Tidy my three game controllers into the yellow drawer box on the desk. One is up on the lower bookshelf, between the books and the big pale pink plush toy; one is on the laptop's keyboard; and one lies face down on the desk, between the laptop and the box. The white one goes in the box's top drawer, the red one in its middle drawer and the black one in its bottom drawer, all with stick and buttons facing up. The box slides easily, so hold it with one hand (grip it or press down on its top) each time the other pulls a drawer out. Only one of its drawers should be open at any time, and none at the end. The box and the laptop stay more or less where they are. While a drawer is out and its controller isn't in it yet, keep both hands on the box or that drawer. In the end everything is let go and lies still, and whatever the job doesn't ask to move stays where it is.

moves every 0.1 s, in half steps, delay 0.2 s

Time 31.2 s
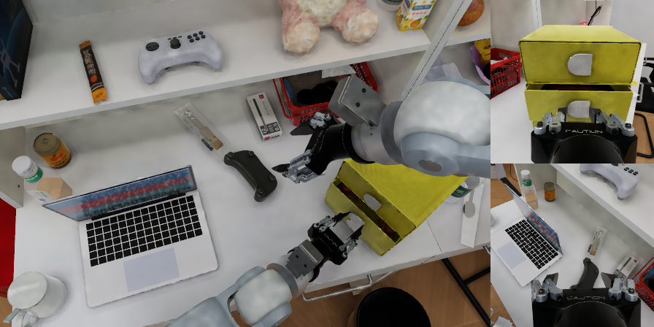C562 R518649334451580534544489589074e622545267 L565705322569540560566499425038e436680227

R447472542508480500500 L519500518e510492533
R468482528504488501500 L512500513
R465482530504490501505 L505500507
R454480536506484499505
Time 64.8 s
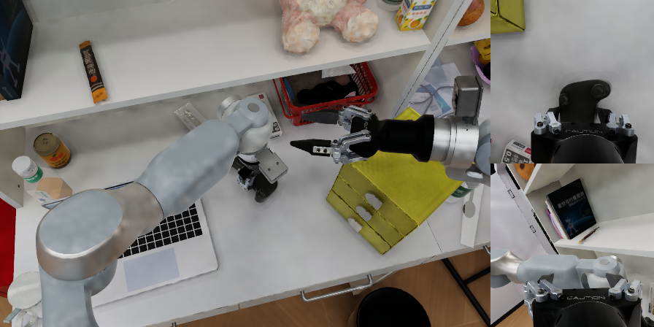C562 R521631334404520520527545585088e654578262 L514728354511599510423515438065e451624282

L505462493
L504486499e495504497
Le496512497
hold
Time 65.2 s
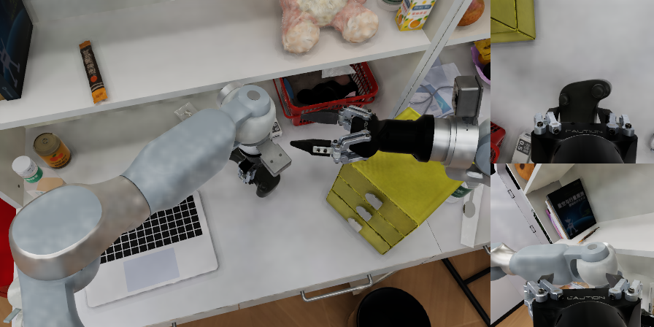C562 R521631334404520520527545585088e654578262 L514718353512599510422516439065e447619282

hold
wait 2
L498486491496494491490
L497474485491488484490
L491462484488482477490
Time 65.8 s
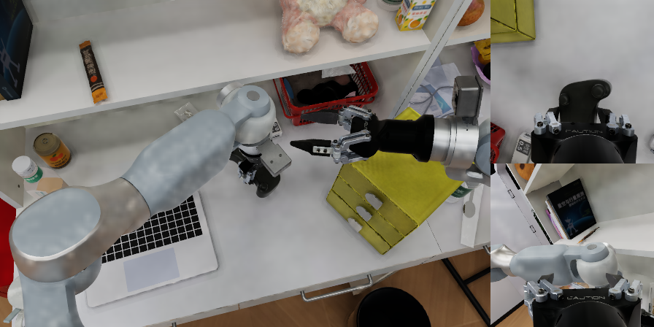C562 R521631334404520520527545585088e654578262 L515718353513599510423516438065e446621281

L496456481485480473490
L492454480486480471490
L494454480486480471490
L495454476485480473490
